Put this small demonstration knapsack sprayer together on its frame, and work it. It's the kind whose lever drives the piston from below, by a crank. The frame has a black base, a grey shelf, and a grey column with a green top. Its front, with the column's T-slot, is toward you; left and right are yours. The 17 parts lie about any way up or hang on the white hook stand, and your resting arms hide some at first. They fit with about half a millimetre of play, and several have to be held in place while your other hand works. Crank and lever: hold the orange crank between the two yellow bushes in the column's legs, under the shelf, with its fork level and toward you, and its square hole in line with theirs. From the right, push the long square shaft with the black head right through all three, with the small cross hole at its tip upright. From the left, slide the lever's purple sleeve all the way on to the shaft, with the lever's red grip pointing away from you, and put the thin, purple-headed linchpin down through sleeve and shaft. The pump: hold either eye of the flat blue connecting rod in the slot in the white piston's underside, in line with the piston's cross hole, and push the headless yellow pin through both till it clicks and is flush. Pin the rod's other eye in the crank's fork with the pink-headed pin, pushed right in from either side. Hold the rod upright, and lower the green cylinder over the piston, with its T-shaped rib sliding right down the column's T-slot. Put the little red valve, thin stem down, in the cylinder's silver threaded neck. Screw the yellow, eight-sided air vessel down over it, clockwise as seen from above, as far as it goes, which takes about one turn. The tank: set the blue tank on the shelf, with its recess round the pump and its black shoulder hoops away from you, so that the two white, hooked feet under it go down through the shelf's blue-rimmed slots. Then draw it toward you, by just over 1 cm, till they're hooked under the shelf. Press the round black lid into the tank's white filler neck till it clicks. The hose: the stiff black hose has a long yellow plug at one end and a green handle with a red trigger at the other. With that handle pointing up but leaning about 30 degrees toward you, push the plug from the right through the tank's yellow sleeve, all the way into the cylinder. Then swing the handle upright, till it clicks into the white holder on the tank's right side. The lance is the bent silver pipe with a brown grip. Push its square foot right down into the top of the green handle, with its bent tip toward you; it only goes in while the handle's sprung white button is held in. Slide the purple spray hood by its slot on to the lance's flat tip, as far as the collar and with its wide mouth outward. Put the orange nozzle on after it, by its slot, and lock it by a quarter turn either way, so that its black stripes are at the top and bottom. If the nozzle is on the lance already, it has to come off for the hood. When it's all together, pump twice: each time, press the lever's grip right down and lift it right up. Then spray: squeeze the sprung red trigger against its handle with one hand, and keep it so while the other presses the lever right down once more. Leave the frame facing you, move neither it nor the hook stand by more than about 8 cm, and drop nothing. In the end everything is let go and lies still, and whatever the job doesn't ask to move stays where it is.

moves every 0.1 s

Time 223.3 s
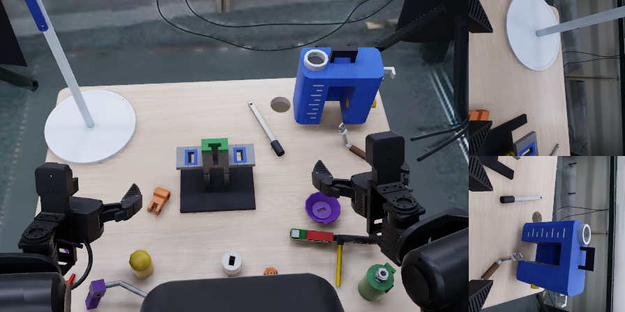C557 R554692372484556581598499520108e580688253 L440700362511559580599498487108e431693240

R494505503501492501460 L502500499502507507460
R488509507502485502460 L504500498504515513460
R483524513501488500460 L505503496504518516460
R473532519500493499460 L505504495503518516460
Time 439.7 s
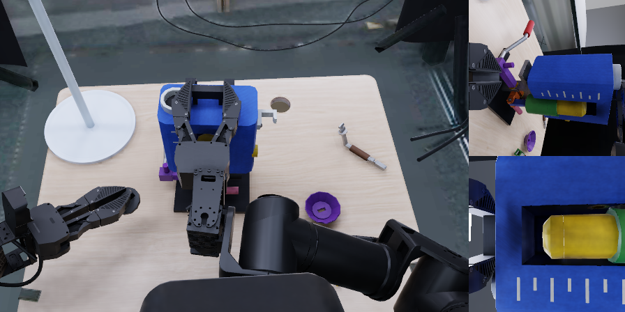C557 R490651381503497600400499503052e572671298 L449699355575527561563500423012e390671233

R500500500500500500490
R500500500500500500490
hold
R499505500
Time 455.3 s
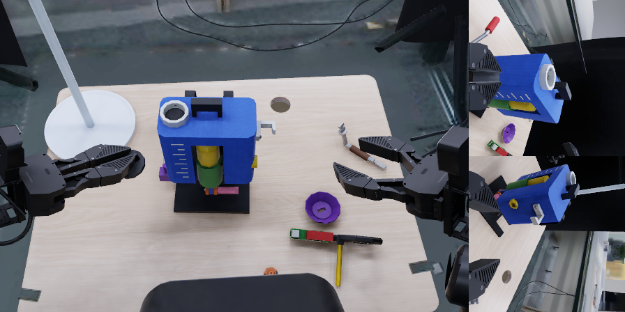C557 R548667357435543562569501572064e585686252 L456668359576535555560499420012e382662246

L511442511500502503490
L511442511500502504490
L512443510500502504490
L520451516499504505490
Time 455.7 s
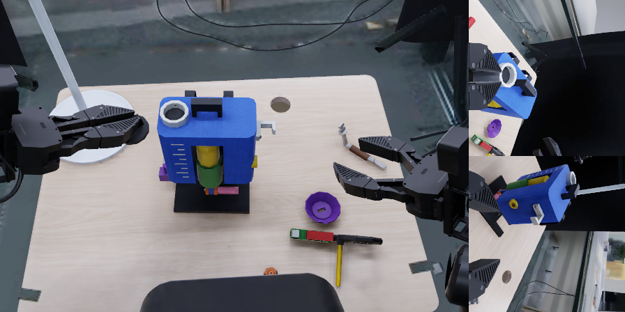C557 R548667357435543562569501572064e585686252 L461648363576540552557499418012e381654263

L527460521498505507490
L530479521497505507490
L526493518498505506490
L520504514497504504490
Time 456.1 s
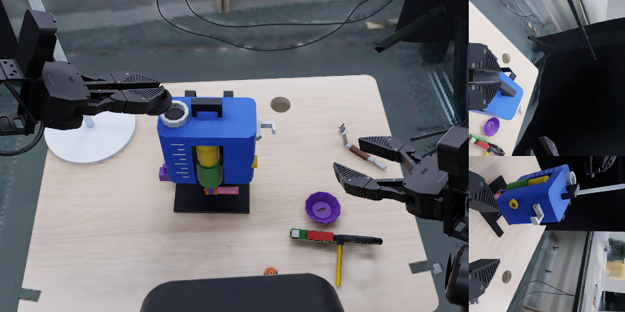C557 R548667357435543562569501572064e585686252 L471641371575549545552500414012e386647282

L516504511497503503490
L513504509498502503490
L508505506
L504507503
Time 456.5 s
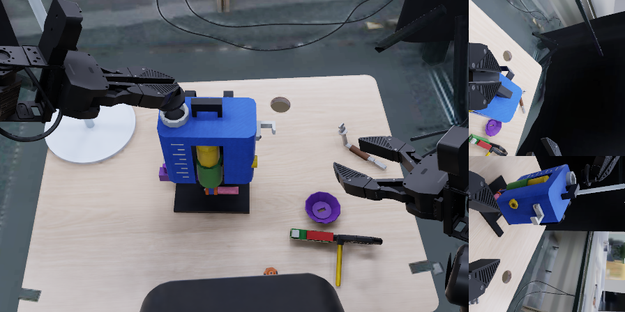C557 R548667357435543562569501572064e585686252 L476643374574552542550500413012e390645288

L502508501
L502509501
L502508501499501501490
L502508501
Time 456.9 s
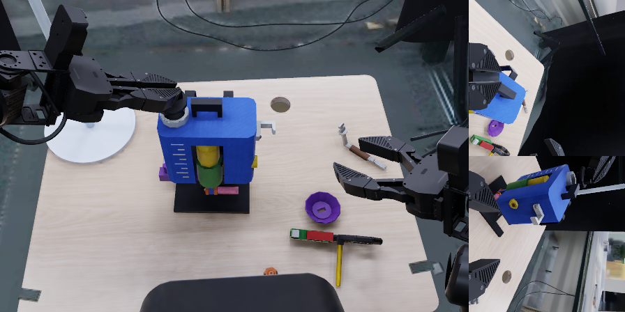C557 R548667357435543562569501572064e585686252 L476647375574553542549500413012e390646287

L502505501
L501503501
L500502500
hold
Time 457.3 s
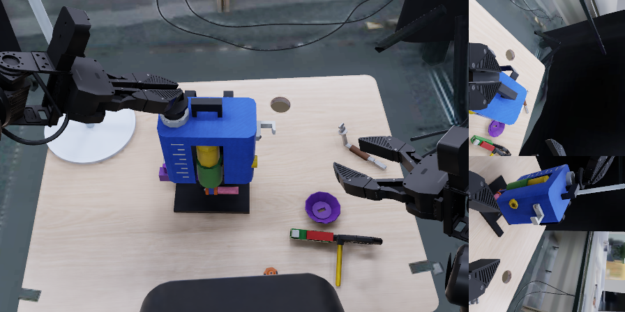C557 R548667357435543562569501572064e585686252 L476648375574553541549500413012e390646287

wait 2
L500502500501500499490
L500504500
L500506500
L500504500
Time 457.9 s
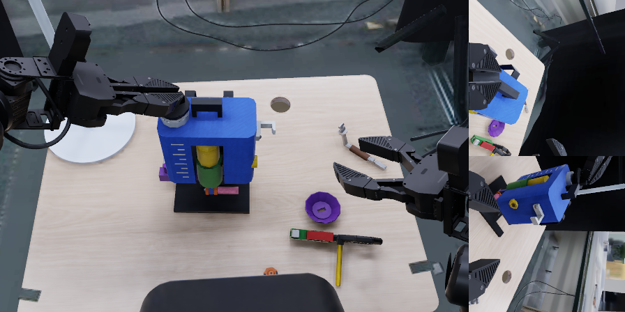C557 R548667357435543562569501572064e585686252 L477649374575552541549500413012e390648286

L499504501
L499505501
L499506500
L499508500
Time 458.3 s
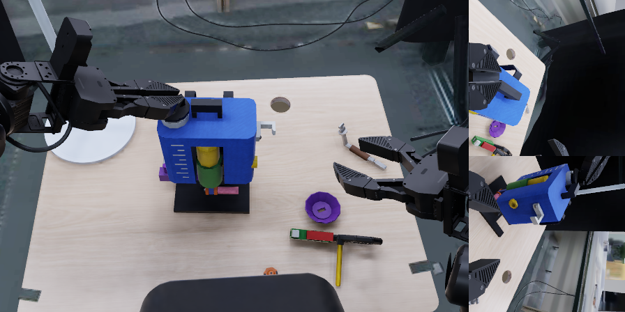C557 R548667357435543562569501572064e585686252 L477651375575552542549500413012e389649285

L499505501
L499507500
L499509500
L499509499
